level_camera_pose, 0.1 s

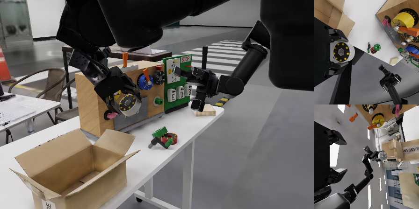R 99 201 951, -63 -46 -62, 73 -10 -67, 79. L -84 265 745, 51 80 31, 85 -52 -8, 66. Camera 500, 0 33 94, 100 0 0
R525550488437454438573490433079 L479566436551580531585448492066

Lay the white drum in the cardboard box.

R525548489436447444572482433080 L474568430545586524589455493055
